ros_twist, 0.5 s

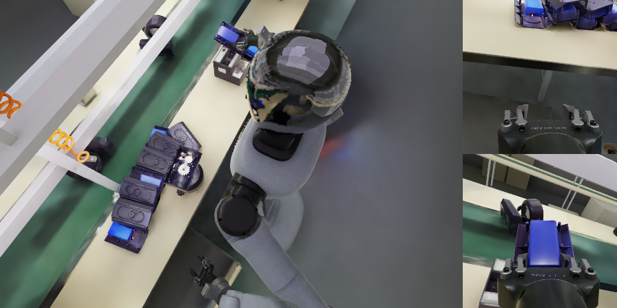R 411 -582 989, 90 -16 -41, -2 -95 32, 54. L 93 426 738, 73 -12 -68, -1 -99 16, 60. Camera -23 288 1911, 16 -32 -93, -89 -45 0

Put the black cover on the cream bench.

right_twist: {linear: {x: -0.019, y: -0.109, z: -0.007}, angular: {x: 0.13, y: 0.05, z: -0.14}}
right_gripper: {position: 0.040}
left_twist: {linear: {x: -0.063, y: 0.034, z: -0.081}, angular: {x: 0.11, y: 0.16, z: 0.01}}
left_gripper: {position: 0.051}
